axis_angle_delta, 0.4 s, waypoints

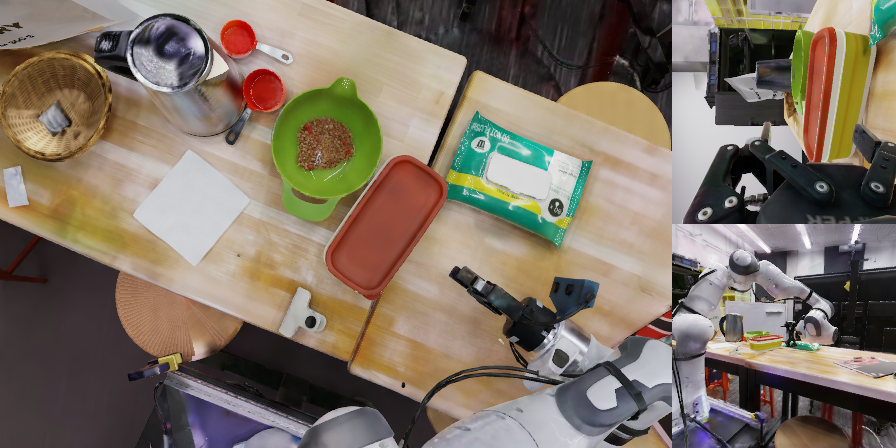R 485 -157 116, 29 95 -8, 0 -8 -100, 88. Camera 456 36 991, 4 1 -100, 34 -94 0

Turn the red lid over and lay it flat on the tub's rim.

position: -0.1 -0.4 0.1; rotation: 0.41 0.60 0.69 1.8
